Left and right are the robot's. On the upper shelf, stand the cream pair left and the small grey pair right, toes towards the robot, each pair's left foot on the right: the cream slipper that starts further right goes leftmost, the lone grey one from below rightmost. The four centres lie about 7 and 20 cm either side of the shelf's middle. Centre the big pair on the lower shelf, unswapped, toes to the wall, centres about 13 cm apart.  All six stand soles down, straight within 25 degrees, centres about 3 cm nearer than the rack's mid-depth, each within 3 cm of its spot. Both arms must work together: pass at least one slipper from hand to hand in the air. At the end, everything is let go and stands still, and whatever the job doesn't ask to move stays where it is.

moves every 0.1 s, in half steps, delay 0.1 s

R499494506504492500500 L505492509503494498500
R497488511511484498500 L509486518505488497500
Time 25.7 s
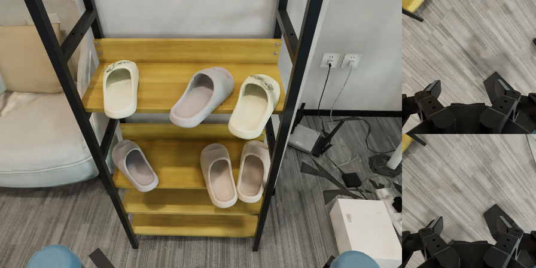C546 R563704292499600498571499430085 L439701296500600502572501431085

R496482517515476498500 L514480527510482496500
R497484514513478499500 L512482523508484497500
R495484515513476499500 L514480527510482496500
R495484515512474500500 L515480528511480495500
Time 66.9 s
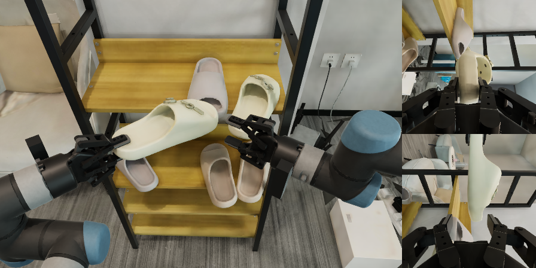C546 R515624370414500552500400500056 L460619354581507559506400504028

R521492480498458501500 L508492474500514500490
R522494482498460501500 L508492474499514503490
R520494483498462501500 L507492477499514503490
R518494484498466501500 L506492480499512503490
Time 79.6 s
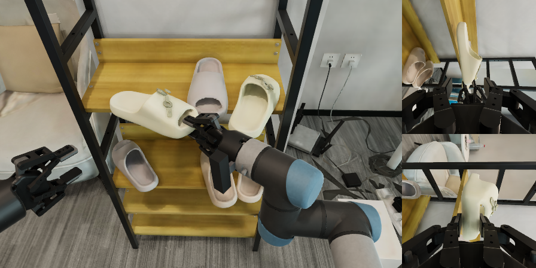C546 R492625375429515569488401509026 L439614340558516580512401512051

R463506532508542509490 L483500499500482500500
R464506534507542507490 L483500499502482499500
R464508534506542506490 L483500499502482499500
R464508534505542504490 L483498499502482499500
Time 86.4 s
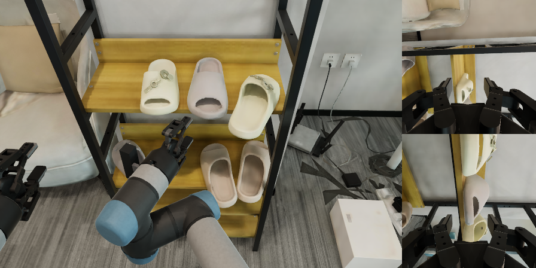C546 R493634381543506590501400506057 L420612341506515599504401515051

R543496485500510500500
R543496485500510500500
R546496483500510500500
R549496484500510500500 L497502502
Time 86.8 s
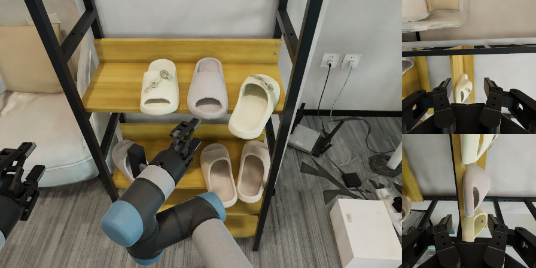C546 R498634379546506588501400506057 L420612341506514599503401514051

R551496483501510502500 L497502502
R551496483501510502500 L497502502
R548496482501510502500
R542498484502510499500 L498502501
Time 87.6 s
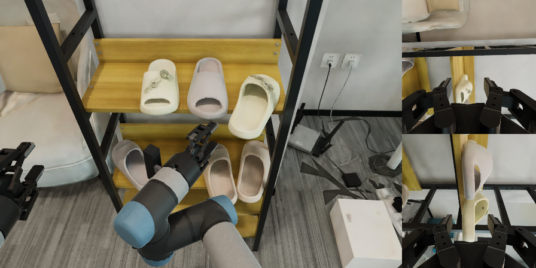C546 R508634376553506585501400506057 L419612341505514599503401514051

R530496488500506500500
R529496489 L499498498
R526496489500506500500
R524496490
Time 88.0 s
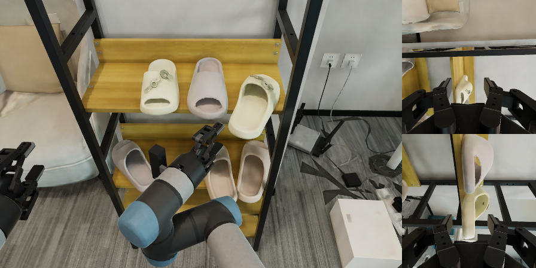C546 R511634375555506583501400506057 L419612341505514599503401514051

R523498491
R518498491
R516498492501504502500
R516496492
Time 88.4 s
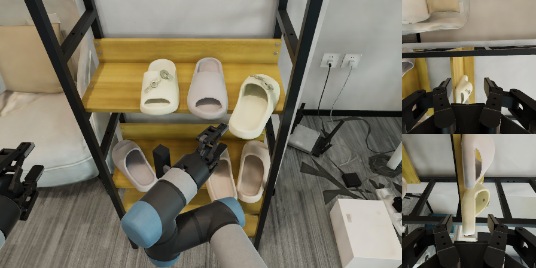C546 R514634375556506582501400506057 L419612341505514599503401514051

R515496493
R515496493
R513496494500504500500
R512498493
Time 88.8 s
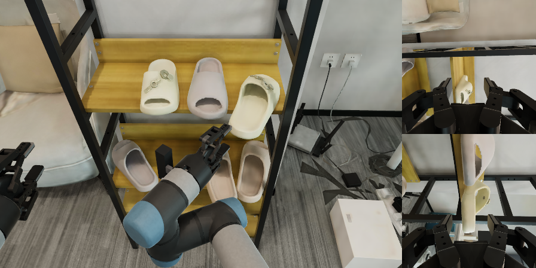C546 R515634374557506582502400506057 L419612341505514599503401514051

R510498494
R510498494
R510498494
R510496494
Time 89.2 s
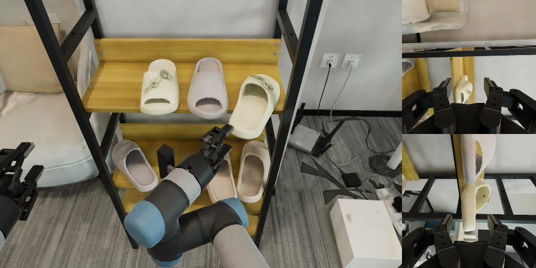C546 R516634374558506581502400506057 L419612341505514599503401514051

R510496494
R510496494502502499500
R510496494 L498500501
R510496494
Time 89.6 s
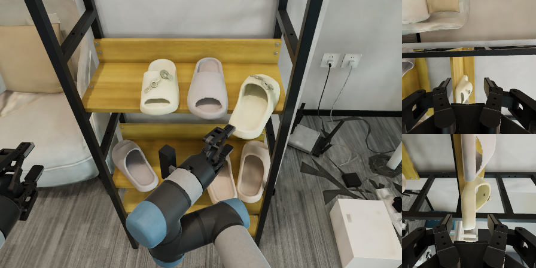C546 R517634374558506581502400506057 L419612341505514599503401514051

R509498495
R507498496
R505498497
R503498498
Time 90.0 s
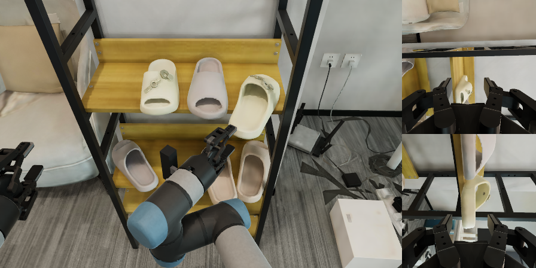C546 R518634373559505581502400505057 L419612341505514599503401514051

R502496496
R502496496
R501498497
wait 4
R506500510
R513502520
R521502530
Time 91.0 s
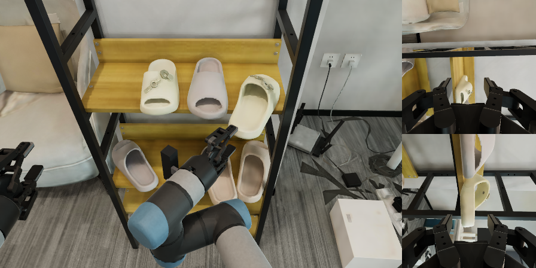C546 R519634373559505581502400505057 L419612341505514599503401514051

R523504537500502500500
R525506541
R519506535
R518506533
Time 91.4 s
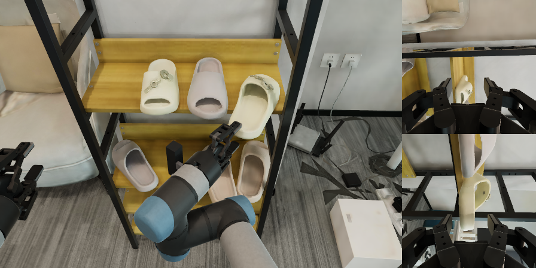C546 R522634376560505580502400505057 L419612341505514599503401514051

R517506532
R517506532
R517506532
R516504530
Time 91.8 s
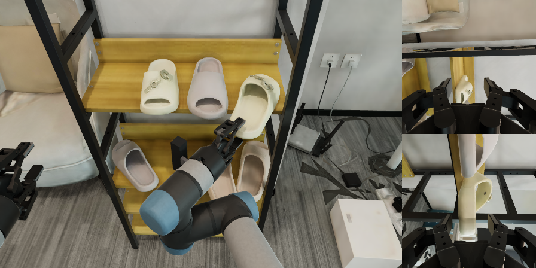C546 R524634380560505580502400505057 L419612341505514599503401514051

R515504528
R514504527
R512506523
R508506521
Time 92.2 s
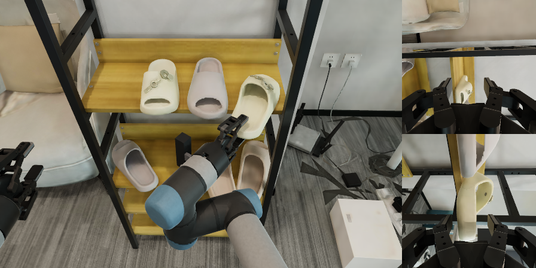C546 R526634382560505580502400505057 L419612341505514599503401514051

R506506517498500501460
R505504516498500501460
R503504512498500501460
R501504509
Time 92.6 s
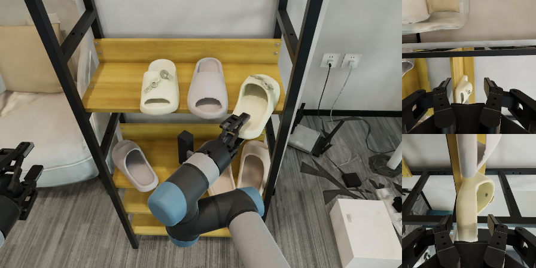C546 R527634384560505580502400505052 L419612341505514599503401514051

R500504507500500500460
R499504506500500500466
R499504506500500500474
R500502504500500500474
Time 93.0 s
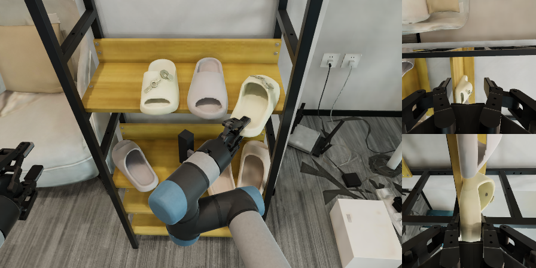C546 R527634385560506580502400505026 L419612341505514599503401514051

R499490503500500500474
R499478503
R500466500
R499468498
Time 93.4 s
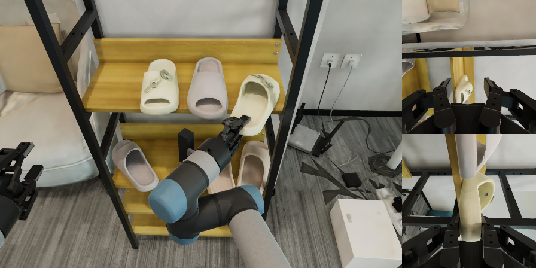C546 R527634385560506580502400505026 L419612341505514599503401514051

R501476497
R500482496
R501486494
R501488494
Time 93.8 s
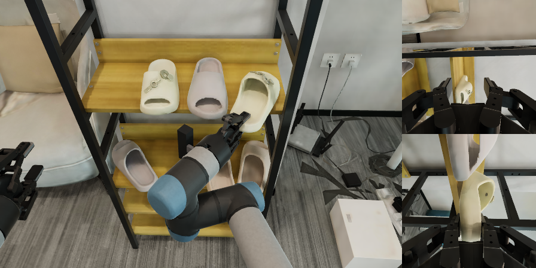C546 R527632386560506580502400506026 L419612341505514599503401514051

R501488494
R501490494
R501492494
R500494496
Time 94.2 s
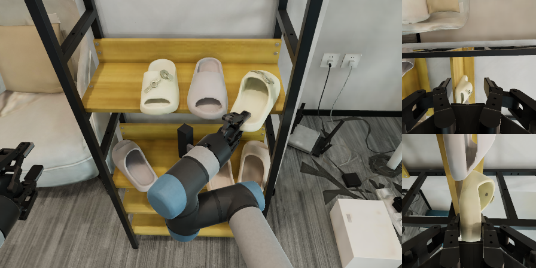C546 R527631385560506580502400506026 L419612341505514599503401514051

hold
hold
hold
hold
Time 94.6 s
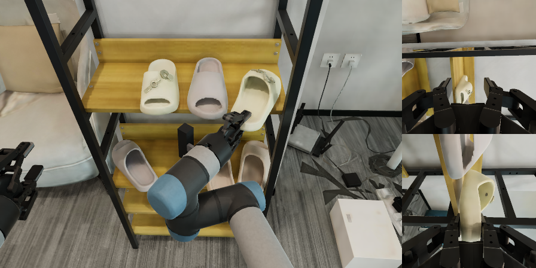C546 R527630385560505580502400505026 L419612341505514599503401514051

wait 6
R497498492506490499490 L507508500500508500500
R494492483514482496490 L513516502500514500500
R491486475518474496490 L517524501500520500500
R491480466526470496490 L521530504500524500500
R490476461528466497490 L524534504500526500500
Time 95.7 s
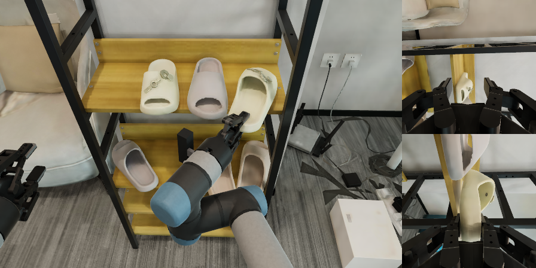C546 R526630384555501584501400501026 L420613341509514599504401514051

R490474461528466497490 L522534505500526500500
R491472459529464498490 L522536505501528502500
R490472457529464498490 L524538504501528502500
R491474459528466499490 L522536505501528502500
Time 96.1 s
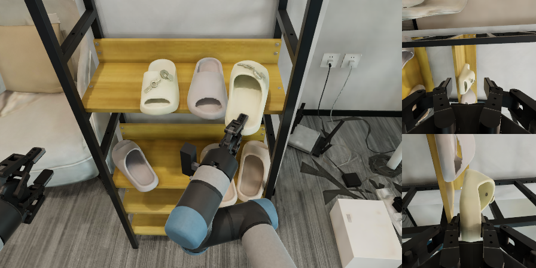C546 R524627379542491590501401490026 L423617342520514597505401513051

R489480462522458498490 L522534505500526500500
R486486466517450497490 L519532505500524500500
R482490471511442495490 L519532505500522500500
R480494472509438495490 L517530504500522500500
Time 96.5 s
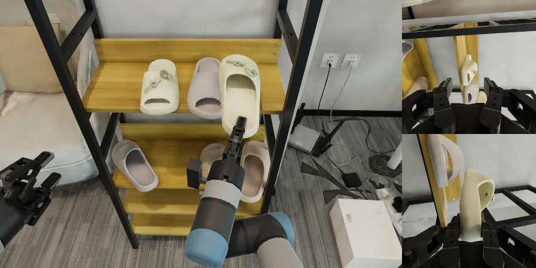C546 R523625375526482595503402480026 L426620342530513594507401512051

R479500473504434495490 L517530504500520500500
R478504476502434496490 L517528504500520500500
R476510477500432496490 L517528504500518500500
R476512480497432495490 L514528503500518500500
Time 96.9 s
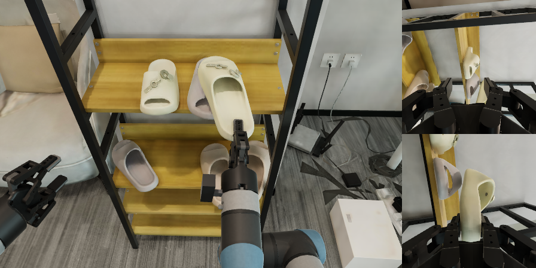C546 R520625373500479598506402479026 L428623342538513591508401511051

R476514480497432495490 L514528503500518500505
R476516480496432493490 L514528503500518500505
R476516480496432493490 L514526503500518500505
R477516479497432492490 L517526504500516500505
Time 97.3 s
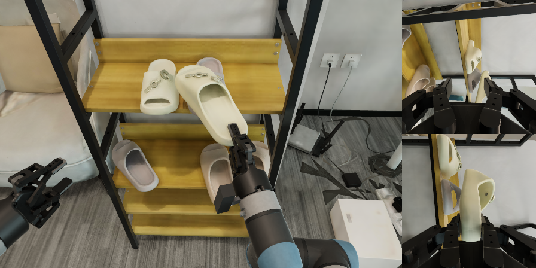C546 R516626371472481594510402483026 L430626343545513588508401510053

R478518480497432492490 L517526504500516500500
R480518482497434492490 L515526502500516500500
R481518484491436489490 L514526503500516500500
R482518483485438483490 L514526503500516500500
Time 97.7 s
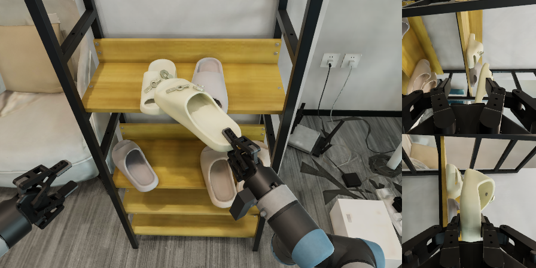C546 R513628369446483582511401487026 L432628343551513585509401509056

R482522485482438478490 L514526503500518500500
R481526488483440476490 L514528503500518500500
R478530490486440478490 L517530504500520500500
R477532493491440485490 L518530503502522499500
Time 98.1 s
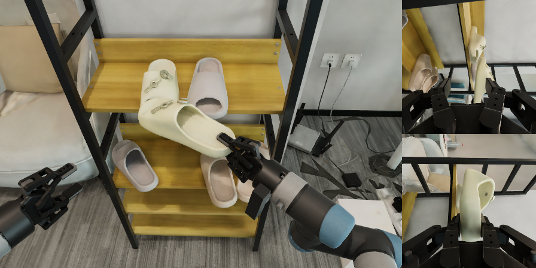C546 R510631367425494566505400496026 L433631343557513581510401508056

R481528495494450490490 L515526502502518499500
R482528497499452494490 L517524504502518499500
R480530498501452497490 L517526504502520499500
R478534499502450499490 L517526504500520500500
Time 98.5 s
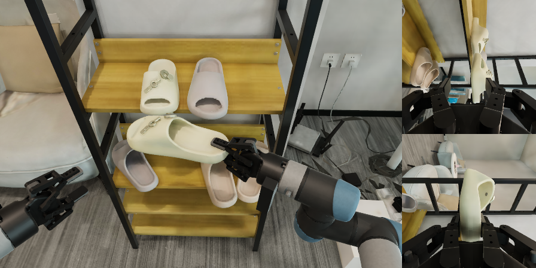C546 R507635366412500548500400500026 L436635343563512576510401507056

R477538500502450499490 L518528503500522500500
R477538500502452499490 L518526503500522500500
R479532501500462500490 L514522503502518499500
R484526501500470500490 L511518503502514499500
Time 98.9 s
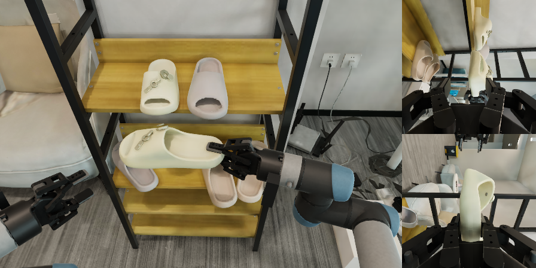C546 R504639366404500529500400499026 L438638344570512571511401506056

R485526502500474500490 L509516504502512499500
R485526502500476500490 L509516504502512499500
R485526502500476500490 L511516503500514500500
R485526502500478500490 L511516503500514500500
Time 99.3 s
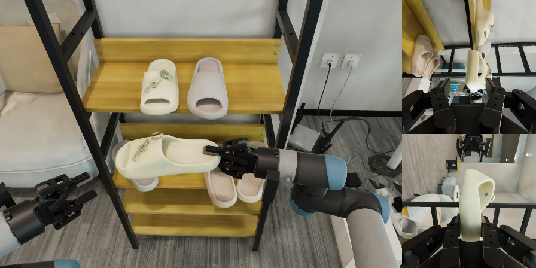C546 R502642366402500518500400499026 L439640344574511567510401505056

R485524502500480500490 L510516501500514500500
R488522503500480500490 L508516502500512500500
R488518503500484500490 L506514501500510500500
R490518504500484500490 L506512501500508500500
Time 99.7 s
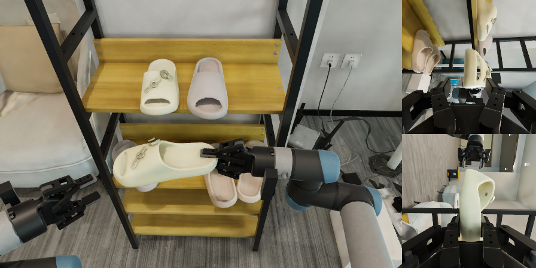C546 R500645366400500509500400499026 L441642344577511562511401505056

R490516504500486500490 L506510501502508499500
R492516503500486500490 L506510501502508499500
R492514503500488500490 L504508502502508499500
R492514503500488500490 L504508502500506500500
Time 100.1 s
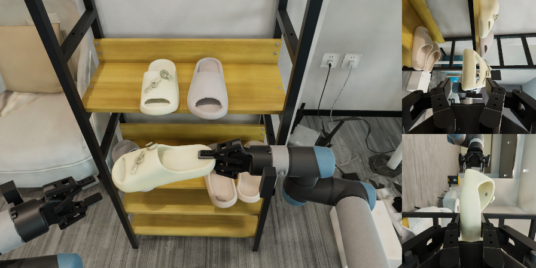C546 R499647367400500503500400499026 L442643344579511560511401504056

R494512501500490500490 L504508502500506500500
R494512501500492500490 L504508502
R494510501500492500490 L504506502500506500500
R496510500500492500490 L501506502
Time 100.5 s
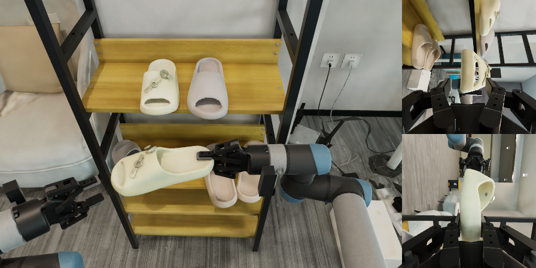C546 R498648367400500499500400499026 L442644344581511558511401504056

R497508502500492500490 L501506502
R497508502500492500490 L501506502
R497508502500494500490 L501506502500504500500
R497508502500494500490 L501506502
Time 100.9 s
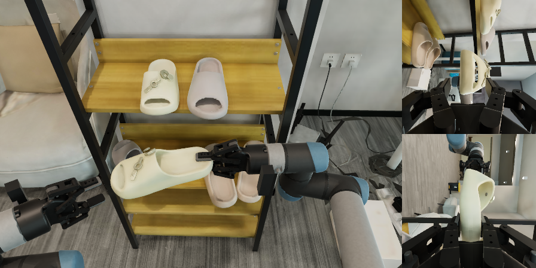C546 R498649367400500496500400499026 L443645344582511557511401504056

R497508502500494500490 L503506501
R497508502500494500490 L503506501500504500500
R496508500500494500490 L502504503
R496508500500494500490 L504506502500506500500
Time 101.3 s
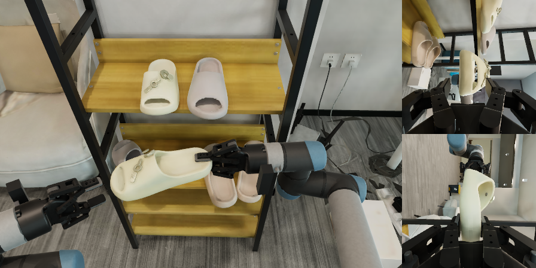C546 R497650367400500493500400499026 L443645344582511556511401503056

R497508502500494500490 L502504503
R498506501 L501504502
R498506501
hold
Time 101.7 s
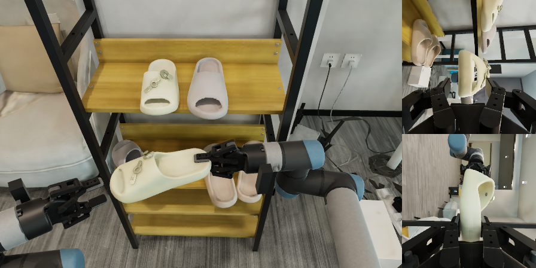C546 R496650367400500491500400499026 L443646344583511554511401503056

hold
hold
hold
hold
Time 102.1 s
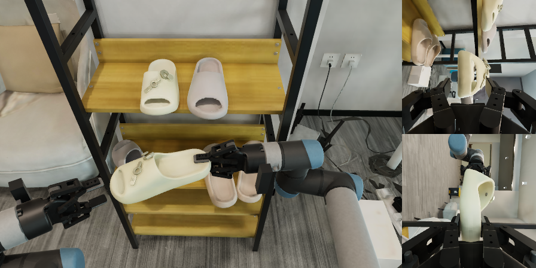C546 R496651367400500490500400499026 L443646344584511553511401503056

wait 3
L507502503
L511504507502500499500
L516506511
L520506513
L520506513503500498500
L519506512
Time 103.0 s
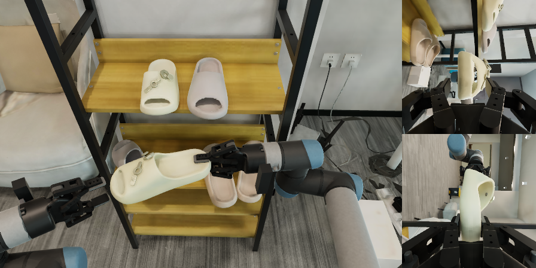C546 R496651367400500490500400499026 L445647345584510553511401503056

L516506511
L515504509
L514504508
L514504508
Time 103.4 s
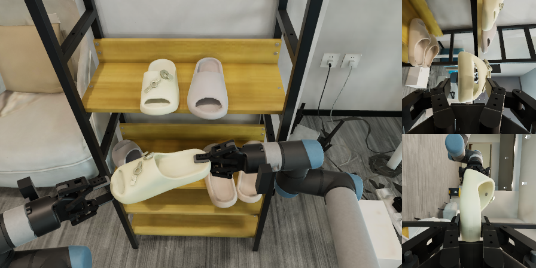C546 R496651367400500490500400499026 L447647347584509553510401502056

L514504508502500499500
L511504507
L511504507
L510502505
